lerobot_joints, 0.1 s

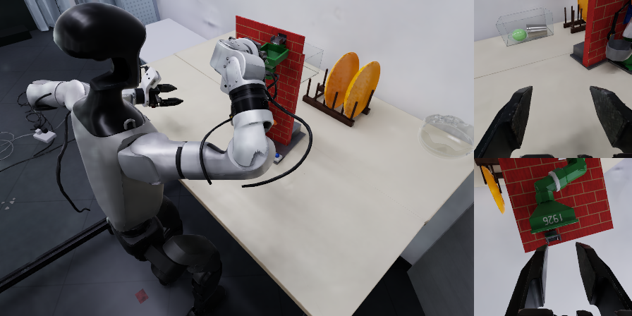R joints -100 -74 42 -13 -32 -39 56, 332 -61 349, 81 44 -38, -36 90 26, 27. L joints 36 68 12 -35 -52 -2 9, 261 230 121, 95 -19 -26, -23 -96 -14, 60. Camera -118 -534 683, 44 54 -72, 77 -64 0
{"right_j1.pos": -99.9, "right_j2.pos": -74.2, "right_j3.pos": 42.2, "right_j4.pos": -12.5, "right_j5.pos": -31.6, "right_j6.pos": -38.7, "right_j7.pos": 56.1, "right_grip.pos": 32, "left_j1.pos": 36.4, "left_j2.pos": 67.7, "left_j3.pos": 11.7, "left_j4.pos": -34.7, "left_j5.pos": -52.1, "left_j6.pos": -2.3, "left_j7.pos": 8.7, "left_grip.pos": 70}

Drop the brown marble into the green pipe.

{"right_j1.pos": -105.8, "right_j2.pos": -67.1, "right_j3.pos": 51.5, "right_j4.pos": 1.4, "right_j5.pos": -12.7, "right_j6.pos": -50.3, "right_j7.pos": 66.8, "right_grip.pos": 31, "left_j1.pos": 36.4, "left_j2.pos": 67.7, "left_j3.pos": 11.7, "left_j4.pos": -34.7, "left_j5.pos": -52.1, "left_j6.pos": -2.3, "left_j7.pos": 8.7, "left_grip.pos": 71}
